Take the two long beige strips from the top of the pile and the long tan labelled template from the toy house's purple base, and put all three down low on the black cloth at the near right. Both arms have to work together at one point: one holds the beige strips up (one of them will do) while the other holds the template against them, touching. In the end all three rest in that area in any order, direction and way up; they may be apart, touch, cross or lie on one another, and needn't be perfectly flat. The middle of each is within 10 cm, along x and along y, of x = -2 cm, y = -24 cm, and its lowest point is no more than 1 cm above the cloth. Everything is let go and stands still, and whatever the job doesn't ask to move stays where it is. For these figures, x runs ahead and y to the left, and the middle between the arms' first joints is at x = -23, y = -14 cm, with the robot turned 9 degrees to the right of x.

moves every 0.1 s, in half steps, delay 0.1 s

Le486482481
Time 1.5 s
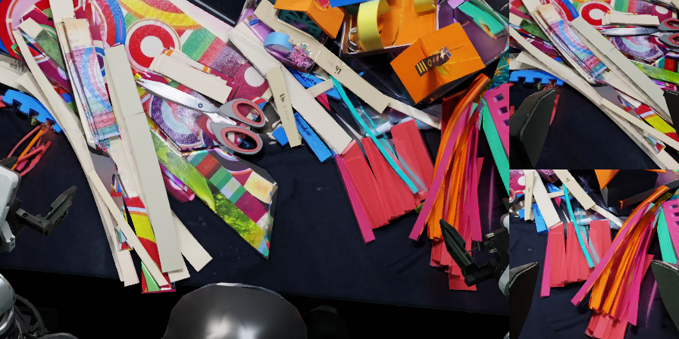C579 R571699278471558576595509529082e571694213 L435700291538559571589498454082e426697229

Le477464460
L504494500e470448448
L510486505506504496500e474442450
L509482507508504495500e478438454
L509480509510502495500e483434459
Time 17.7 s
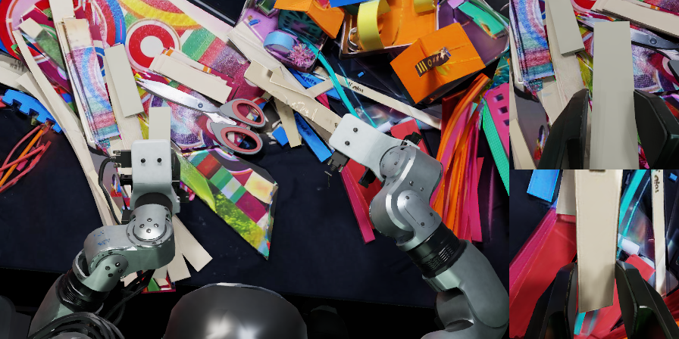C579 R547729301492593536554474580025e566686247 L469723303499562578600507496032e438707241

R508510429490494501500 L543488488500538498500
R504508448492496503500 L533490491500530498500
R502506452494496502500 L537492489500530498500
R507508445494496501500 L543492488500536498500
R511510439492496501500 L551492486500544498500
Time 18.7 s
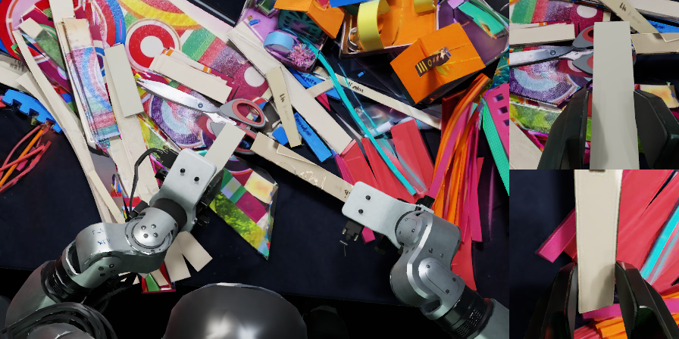C579 R551732279490596528549480585025e574686232 L490720296546562564579504439032e434701247

R503504484 L551506486498544500500
R501504484 L551508486498544500500
R501504486 L551508486498542502500
R501504486 L551506490500542502500
R501500490 L542504492498532500500
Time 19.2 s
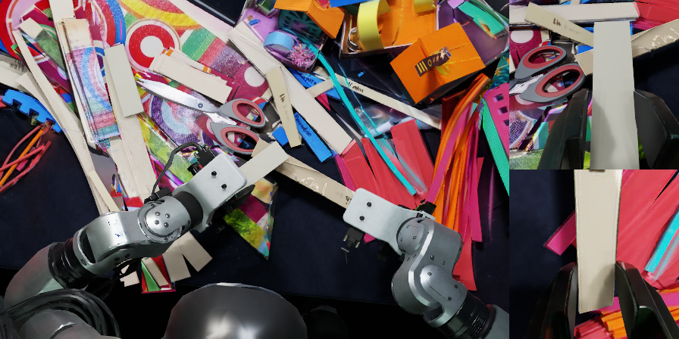C579 R551732277490596527549480585025e575685231 L501721293565562543553503415032e435699253

R501496492 L530506495498524500500
R501488492 L514504501500512500500
R499480494 L506500503
R499476494 L502498506
R499480494 L501496508
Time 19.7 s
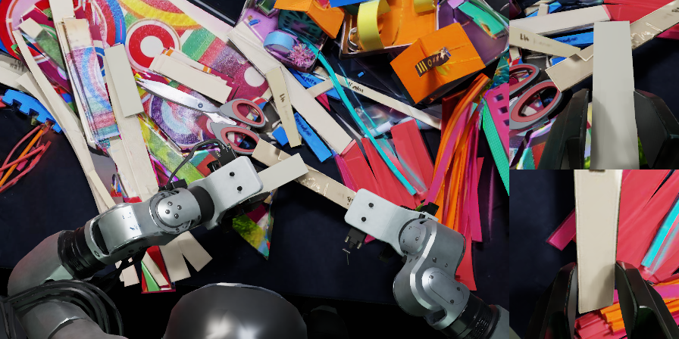C579 R551728277491596528549480585025e576684231 L505722291569563535543502410032e436697256

R499484494 L501496508
R501490494 L501496508
R499492494 L499496508
R500490496 L499496508
R500488496 L499496508
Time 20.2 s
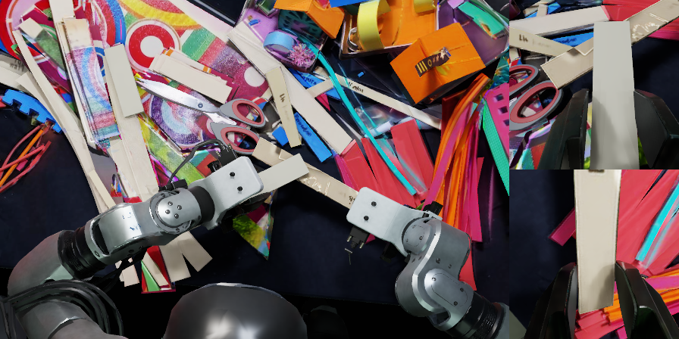C579 R551725277491596527549481585025e576682232 L505722291570563535543502410032e436697256

R500488496 L499496508
R500494496 L499496508
R500500496 L499498508
R500502496 L499498508
R500502496 L499498508
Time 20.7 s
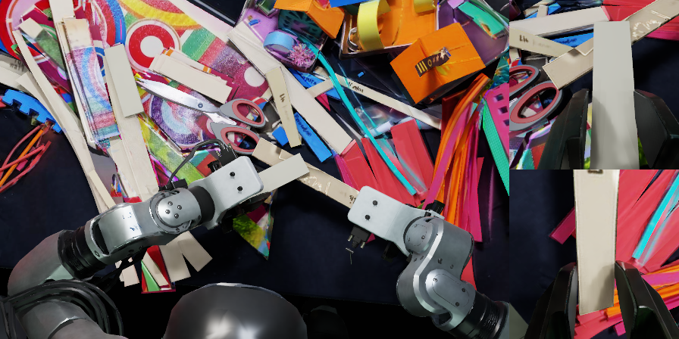C579 R551723277491596527549481585025e576680232 L505722291570563535543502410032e436697256

R500502496 L499498506
R500502496 L499498506
L499498506
R500502496 L499498506
L499498506
L501498506
L500498504
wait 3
R502514496 L499498490500506498500
R501526492 L498498478500512498500
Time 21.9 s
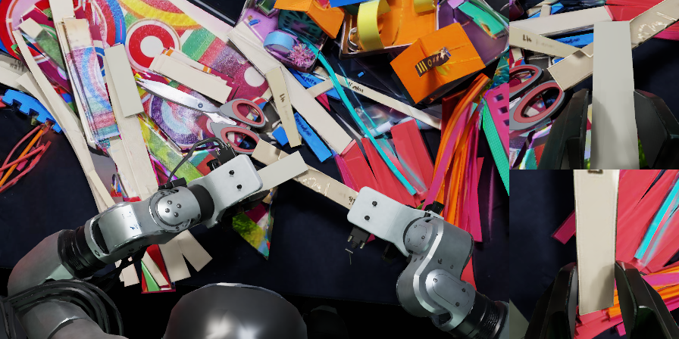C579 R551724276490596526549482585025e576681231 L505722292569563535543503410032e435697256

R504530482498504502500 L499498468500518498500
R506528473498506502500 L501500464500522500500
R509522459496514504500 L501502462500522500500
R506520449495518506500 L503504462500520500500
R509518443493524509500 L505504459500520498500
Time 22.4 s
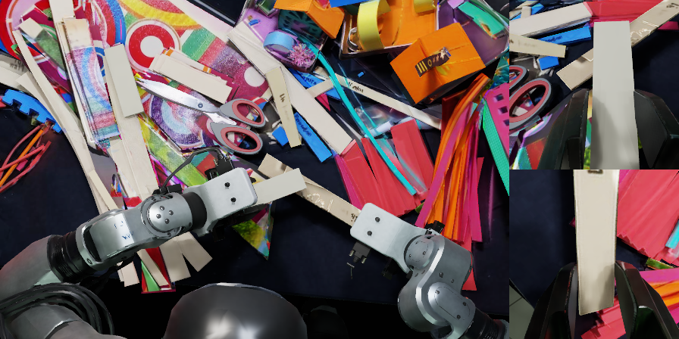C579 R553730268490597522556488582025e576684224 L504722285573563526531503405032e432694254

R511516441491524509500 L505504459500520498500
R512516447493518507500 L503504460500520500500
R510516455494514504500 L505504459500522500500
R507522467498506502500 L506508455498522500500
R508524473 L510510451498524498500
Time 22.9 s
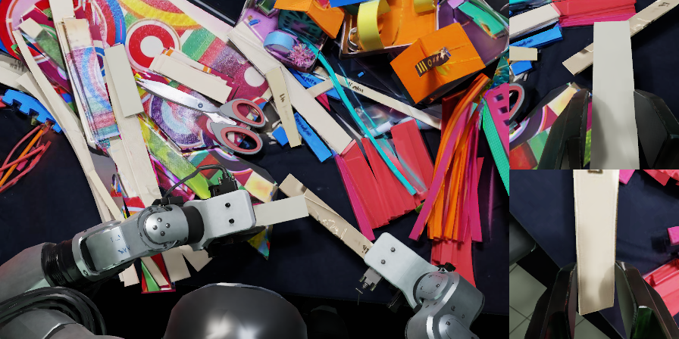C579 R555735255488598516568496573025e575686213 L505722278577562515517503401032e430693252

R508528479 L514512449498524498500
R510530481502498498500 L518516448500524500500
R507526485 L520518450500522500500
R505520488 L524518452498522500500
R503512490 L525516460498518498500
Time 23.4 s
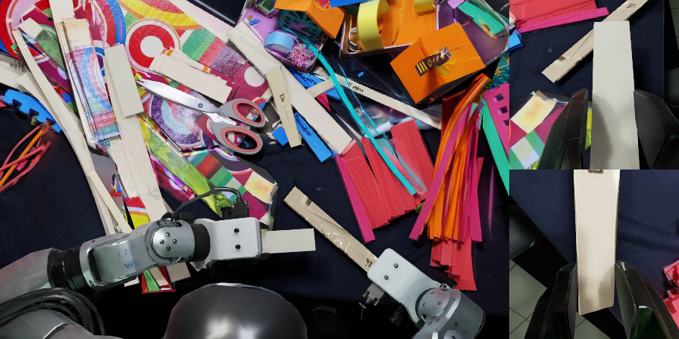C579 R557740252488598518567495574025e574686207 L508726268578562503501503400032e431694252

R501508492 L525516466498512500500
R499506492498500498526 L526518476498506500500
R499506492496500498526 L529518484
R497506492496500500516 L531520489
R497504492e494508495 L535522491
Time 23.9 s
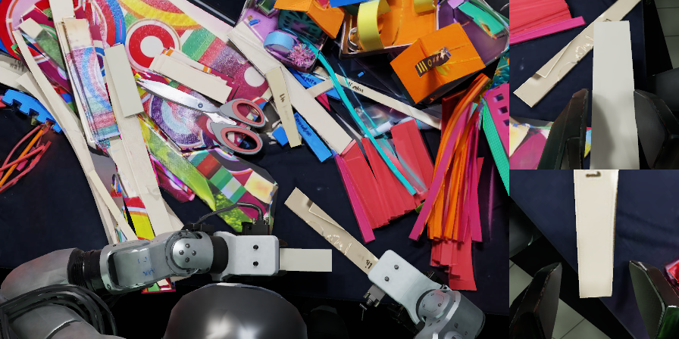C579 R557740252489598518567494574050e573686205 L515728264579561498495503400032e436698254

R503490494502502506500 L537524491
R510472497507504507500 L537526491
R518450504513506513500 L537528491
R515436509518504521500 L541526491
R519436514520506522500 L543528490
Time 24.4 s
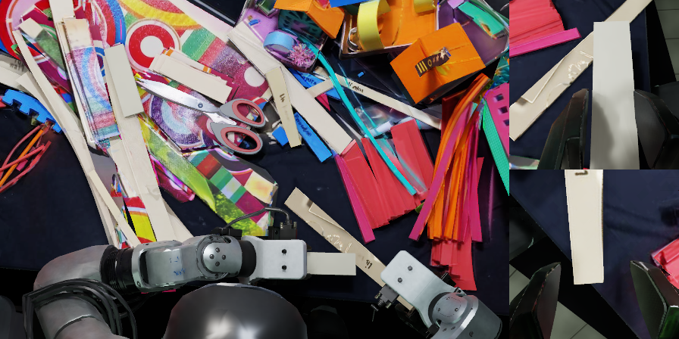C579 R560733253483596524570495571050e572686201 L524732263579561498496502400032e445703256

R522440520520506522500 L543530490
R526448524518510523500 L536530493
R526452526518510523500 L530526493
R527458530516512523500 L520520494
R523466530514510521500e511490509 L514514495
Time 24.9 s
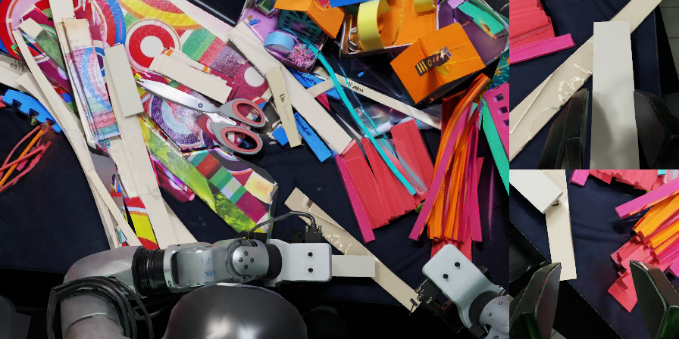C579 R566721259470587539575496566050e571686198 L531738262578563498496502400032e451706256

R520474524510510519500e513484509 L510510495
R514480521507508515500 L509506491
R511486517507508513500 L507504491
R511490515505506510500 L505502492
R509494509503504510500 L505500492
